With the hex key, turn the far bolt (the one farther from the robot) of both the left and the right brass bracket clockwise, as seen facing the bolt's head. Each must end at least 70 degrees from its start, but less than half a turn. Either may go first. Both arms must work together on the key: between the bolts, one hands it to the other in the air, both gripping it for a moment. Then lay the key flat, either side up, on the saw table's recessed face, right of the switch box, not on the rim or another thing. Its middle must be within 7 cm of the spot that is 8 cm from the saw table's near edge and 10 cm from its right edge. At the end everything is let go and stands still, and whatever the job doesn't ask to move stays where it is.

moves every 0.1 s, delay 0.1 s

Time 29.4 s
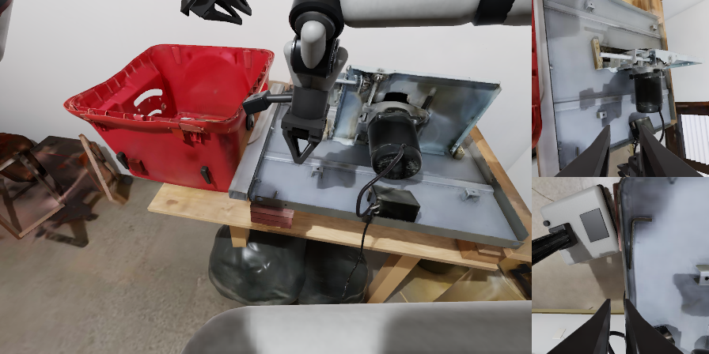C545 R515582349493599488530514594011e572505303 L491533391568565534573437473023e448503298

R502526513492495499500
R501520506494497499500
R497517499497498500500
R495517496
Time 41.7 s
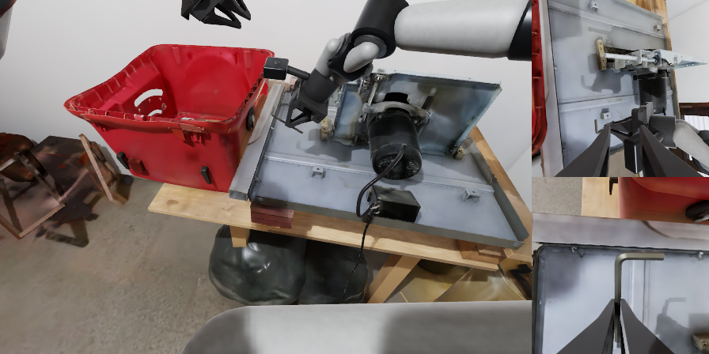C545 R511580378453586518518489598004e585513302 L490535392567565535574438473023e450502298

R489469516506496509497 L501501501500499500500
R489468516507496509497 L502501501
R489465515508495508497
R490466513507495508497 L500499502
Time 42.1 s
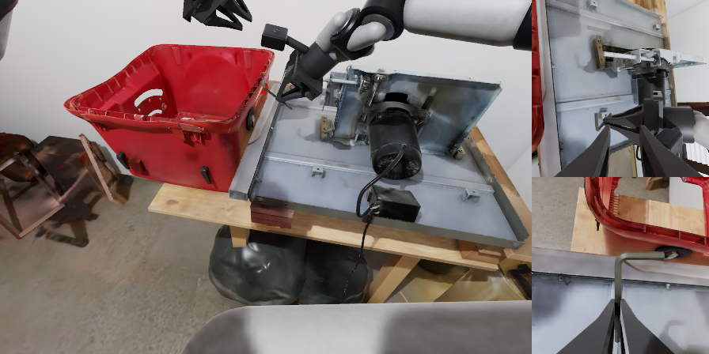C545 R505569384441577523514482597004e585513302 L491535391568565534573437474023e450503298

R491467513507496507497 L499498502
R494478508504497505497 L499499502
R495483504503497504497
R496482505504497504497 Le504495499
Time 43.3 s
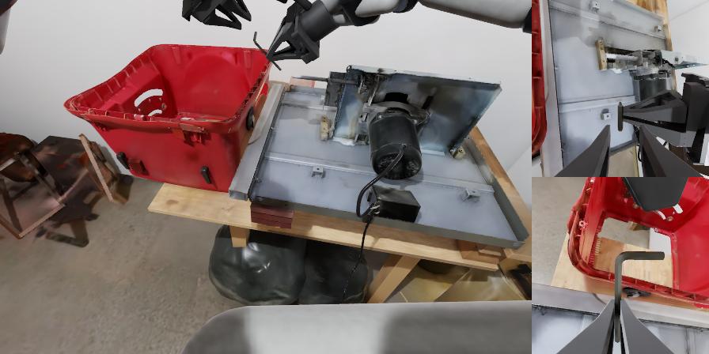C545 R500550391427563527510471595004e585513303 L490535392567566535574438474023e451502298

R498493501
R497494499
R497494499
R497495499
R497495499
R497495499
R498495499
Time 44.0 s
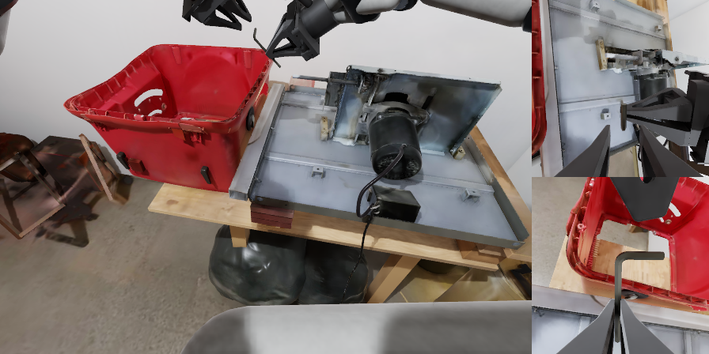C545 R500549391427562527510471595004e585513303 L490535392567566535574438474023e451502298

R499497500
R499498500
R500498500
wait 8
L503504502500500504500
L506507504500499508500
L508508504499500508500
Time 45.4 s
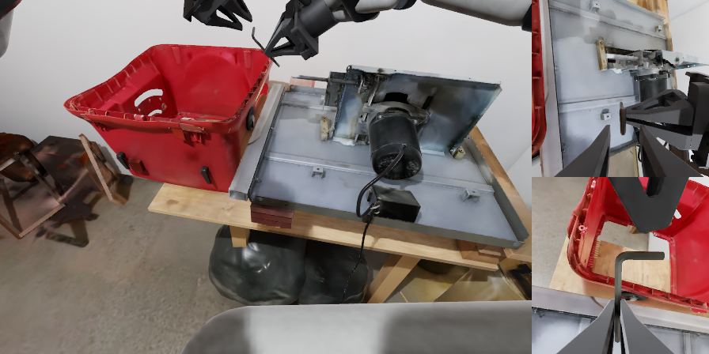C545 R500549391426562526509470595004e585513303 L491536392565567535576440474023e452502299

L507505503500500504500
L505504502
L503506502
L503504502
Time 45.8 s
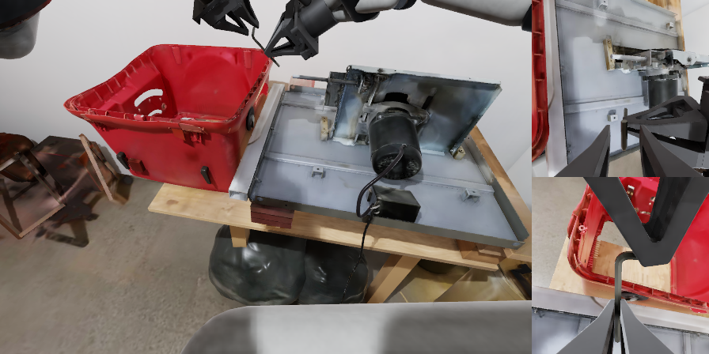C545 R500549391426562526509470595004e585513303 L494538394562570535579444475023e455502300

L504505502
L504506502
L502506501
L499503501
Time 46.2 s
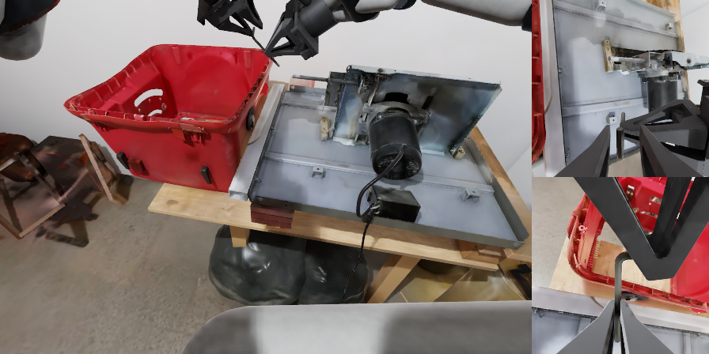C545 R500549391426562526509470595004e585513303 L496539394562570535578444474023e456502301

L498502501499500501476
L498502500499500501476
L500502499499500500489
L501502498
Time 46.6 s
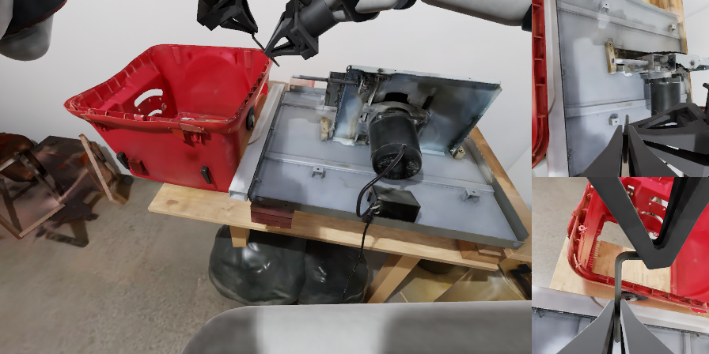C545 R500549391426562526509470595004e585513303 L495540395561571536579445475004e457502301

L501501498
hold
hold
hold
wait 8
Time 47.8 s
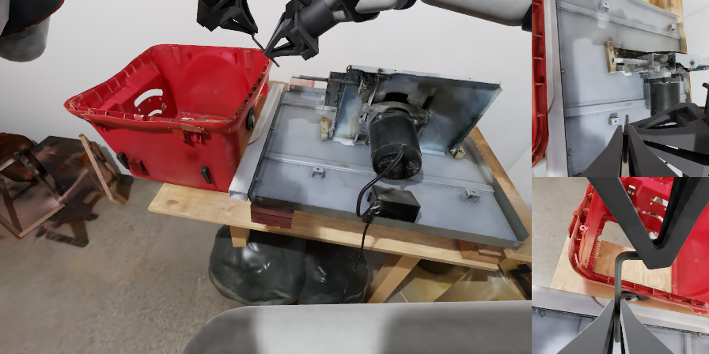C545 R500549391426563526508471595004e585513303 L495540395561571536579444475004e456502301

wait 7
R499498500500500500521
R499498500500500500521
R500499500500500500517
L498495503
R501502499 L498495503
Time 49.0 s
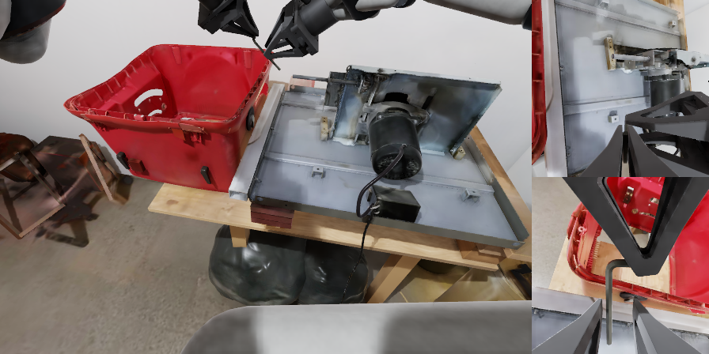C545 R500548391426562526509470595024e585513303 L495541394561571534579444475004e456503301

L500496502
L500496502
L500497501
L500497501
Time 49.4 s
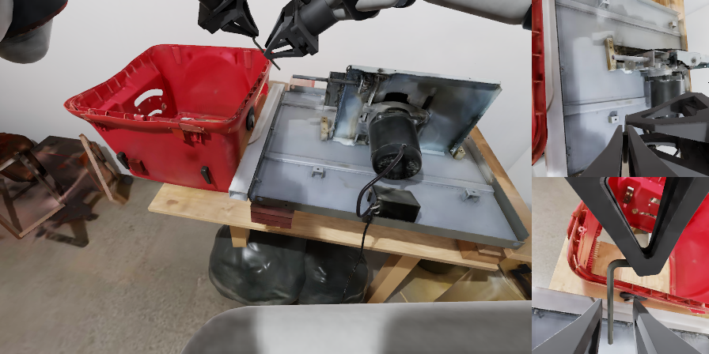C545 R500548391426562526509470595024e585513303 L495541395561571535579444475004e456503301

R506494498 L499498500
R512489495
R524480492
R531472488
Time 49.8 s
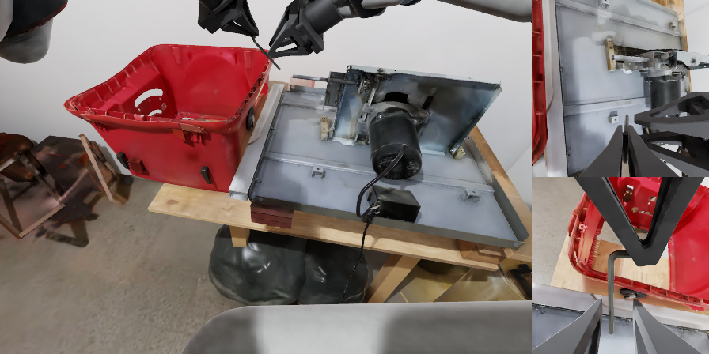C545 R503546390426562526509470595024e587511301 L495541395561571535579444475004e456503301

R532471488
R530473490
R516483494
R505492497
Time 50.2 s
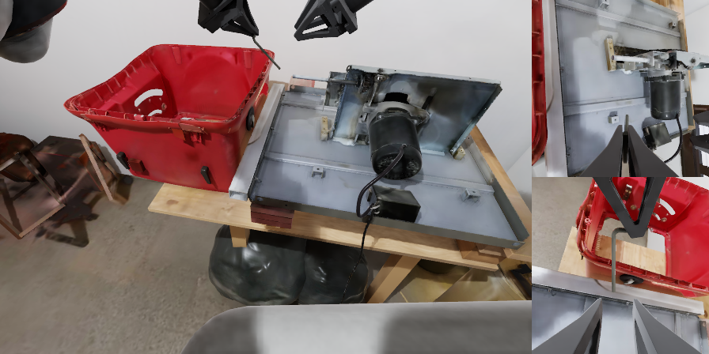C545 R514537387427563527510470595024e593507295 L495541395561571535579444475004e456503301

R498498497
R497499497
R497499497
R499499498
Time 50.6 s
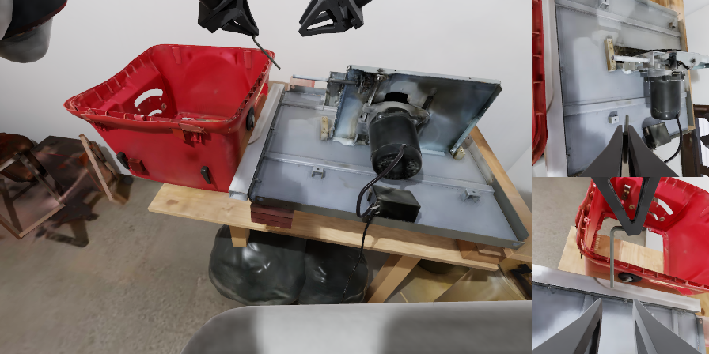C545 R515536386427562527510470595024e594506294 L495541395561571535579444475004e456503301

hold
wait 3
B505497497
B509494495
B513491493
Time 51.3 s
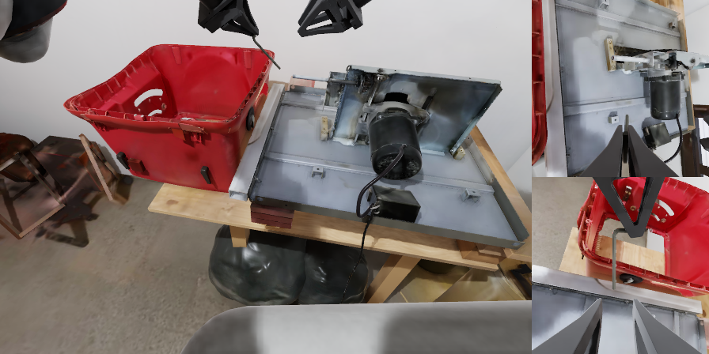C545 R515536386426562527509470595024e594506294 L495541395561571535579444475004e457503302

B515489494
B516488493
B515488493
B515488492
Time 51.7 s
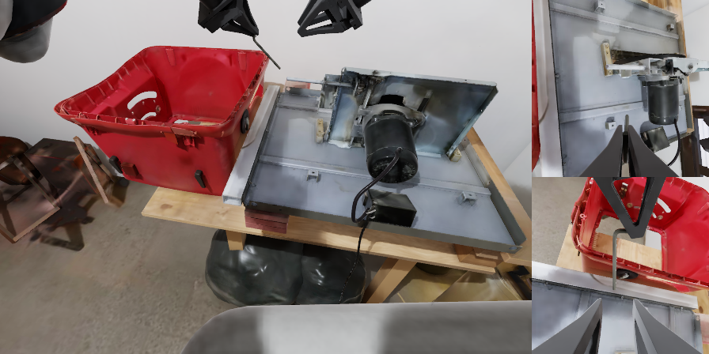C546 R515540385427562527510470595024e594510292 L496545394561571534579444474004e456507300

B515488492
B516488492
B516488493
B516488493
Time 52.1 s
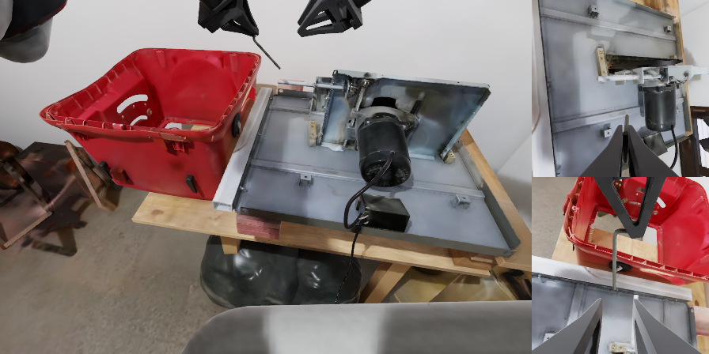C545 R517536383426562526509470595024e597506291 L498540392561571535579444475004e459502298

B516488492
B515488492
B515488492
B515488492
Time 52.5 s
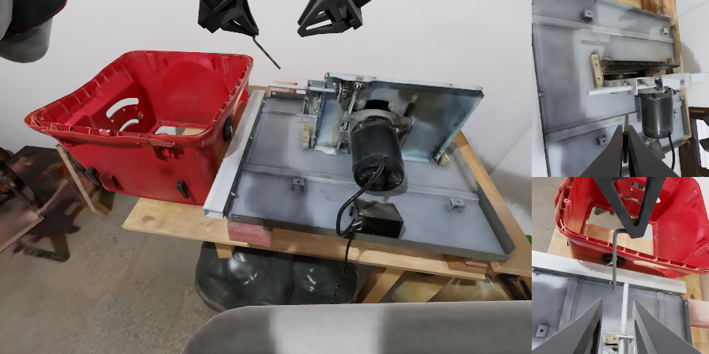C545 R515533384427562527510470595024e593503291 L496538392561571534579444474004e456500299

B515488492
B516488493
B516488493
B516488492
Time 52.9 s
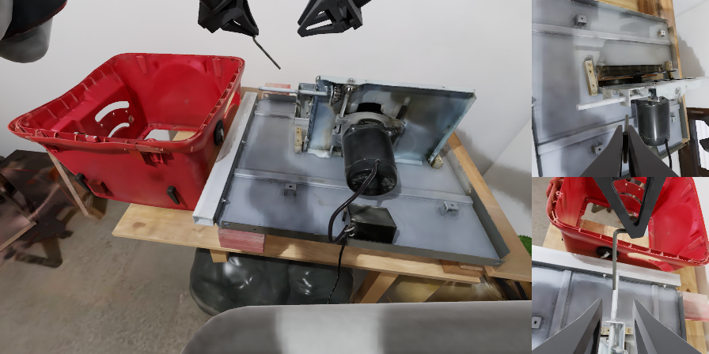C546 R515538382426562526509470595024e594508290 L496542391561571535579444475004e457504297

B516488492
B515488492
B515488492
B515488493
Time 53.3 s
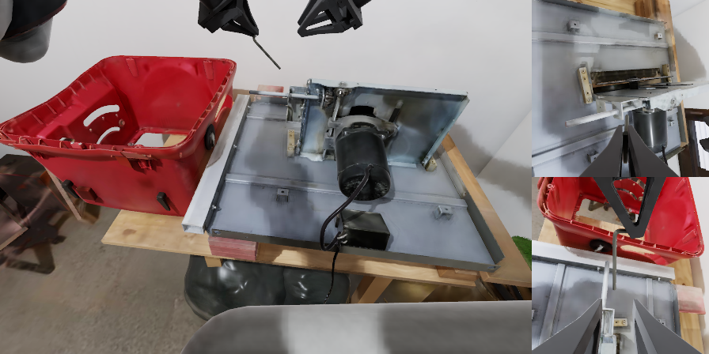C545 R515537381427562527510470595024e593507288 L496542390562571534579444474004e456503297

B515488493
B516488492
B516488492
B516488492
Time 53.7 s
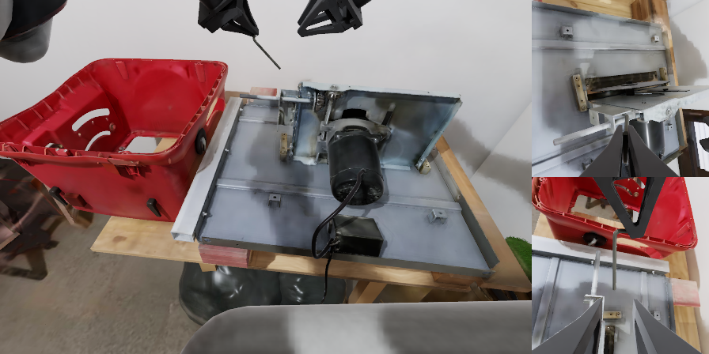C546 R511539381427562527510470595024e590509288 L492544390562571534579444474004e452505297

B516488492
B515488493
B515488493
B515488493
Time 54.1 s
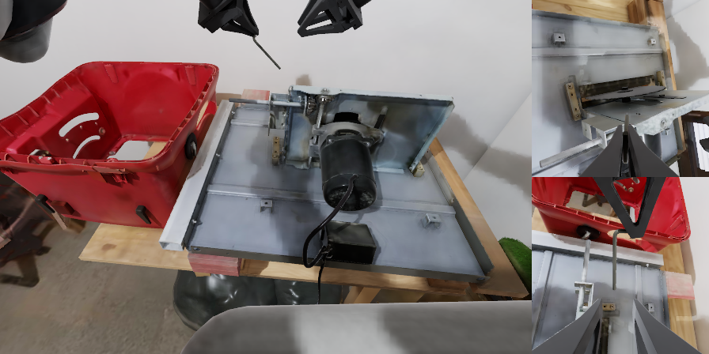C545 R518534382426562526509470595024e597504290 L498538391561571535579444475004e459500298

B516488493
B516488492
B516488492
B516488492
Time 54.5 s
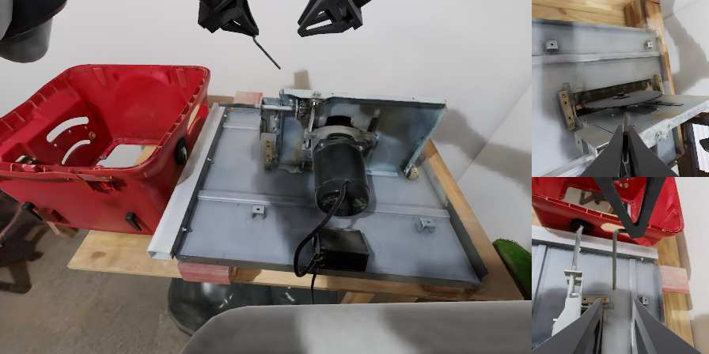C545 R515538387426562527509470595024e594508294 L496543395561571535579444475004e457505302

B515488492
B515488492
B515488493
B516488493
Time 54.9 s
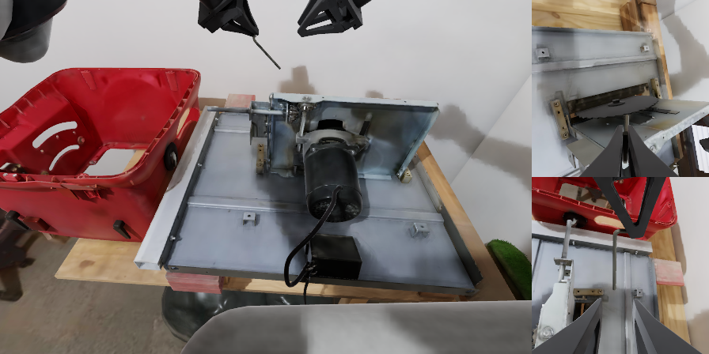C545 R514537383426562526508470595024e593507291 L494541391561571535579444475004e456503298

B516488492
B516488492
B516488492
B515488492
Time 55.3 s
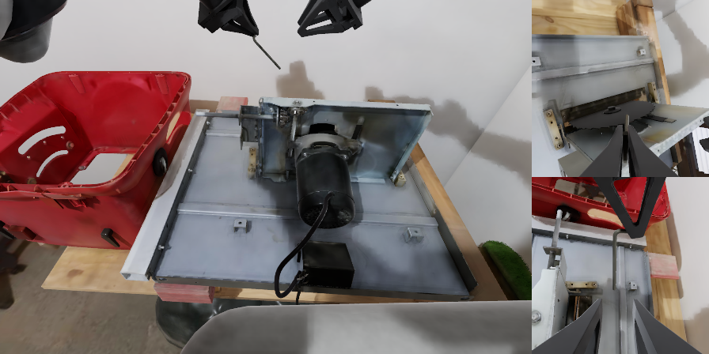C546 R516539382427562527509470595024e595509289 L497543391561571535579444475004e458505297

B515488493
B515488493
B516488493
B516489492
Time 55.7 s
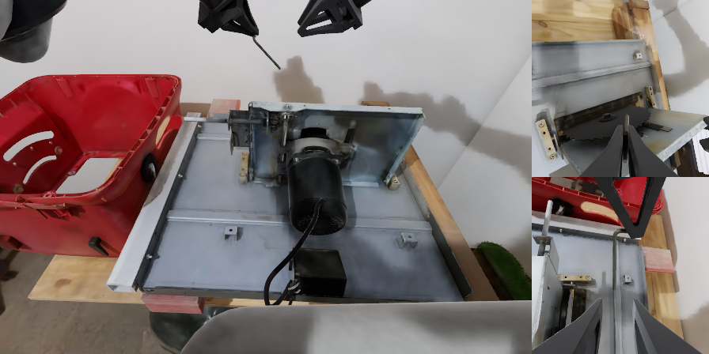C545 R519535384426562526509470595024e598505291 L499539392561571535579444475004e460501299

B516489492
B516489492
B515488492
B511491495
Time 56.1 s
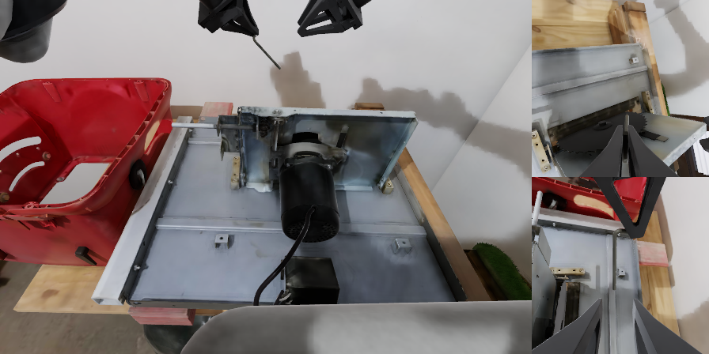C545 R515540382426562526509470595024e594510290 L495544391561571535579444475004e456506297

B507494497
B504497498
hold
hold
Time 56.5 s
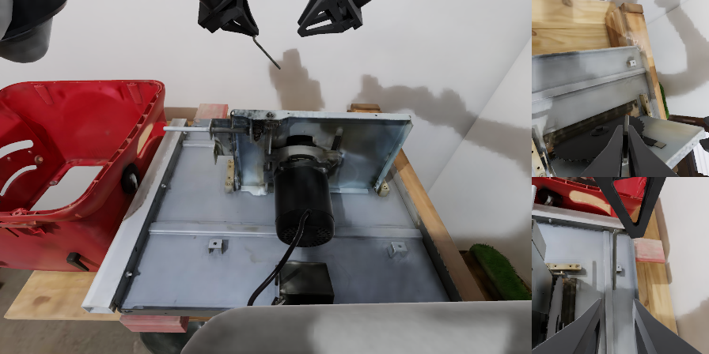C545 R512537380427562527510470595024e590507286 L493542389562571534579444474004e453504296

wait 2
R512505494500496498500 L498513500500502505496
R525511488500492495500 L496527500499503509496
R526511491500494495500 L499524499498503507496
R528512491500495495500 L500524498498503506496
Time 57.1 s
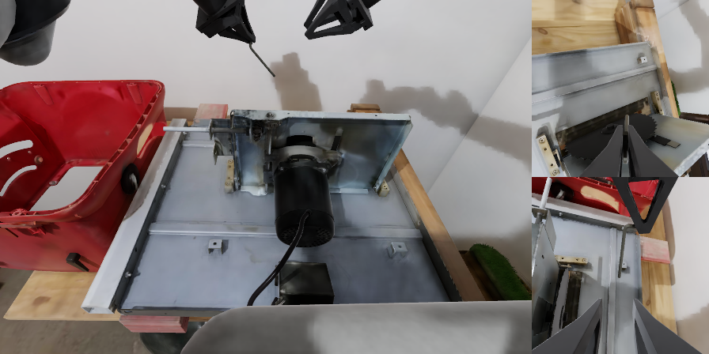C545 R517538377427564523503469595024e592507284 L491546389557575533582450473004e453505296

R529510487500493495500 L501526497499504507496
R529508488500494495500 L500524497499504507496
R532510488500495494500 L497526497498503508496
R531512483500493493500 L496525497498504509496
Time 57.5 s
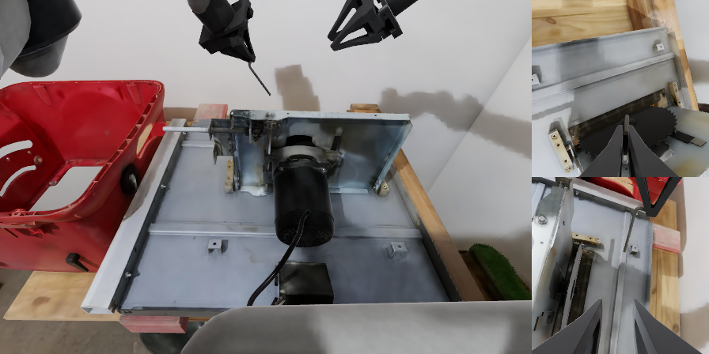C545 R527542373429569517492469595024e596507280 L490555388551581530585458470004e453507297

R527510485499494494500 L499522496498504508496
R527511484499494494500 L501521494498505507496
R527512480499492493500 L498522493498505509496
R524512483499494494500 L498519494498504508496
